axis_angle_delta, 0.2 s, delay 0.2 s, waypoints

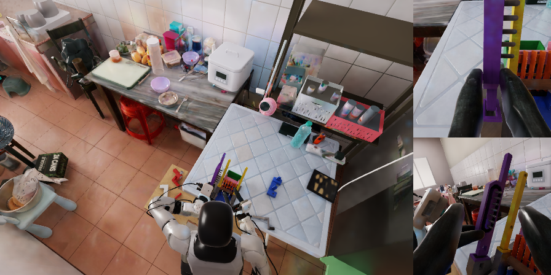R 245 -63 202, 85 48 22, 52 -82 -25, 53. L 308 27 132, 88 -37 -29, -40 -92 -4, 16. Camera -139 36 1199, 57 3 -82, 8 -100 2

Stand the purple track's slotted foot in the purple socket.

right position: 0.0 -0.1 0.0; rotation: 0.59 0.02 -0.81 0.6; gripper: 5.3
left position: -0.2 0.2 -0.4; rotation: -0.64 0.60 -0.48 0.9; gripper: 0.0
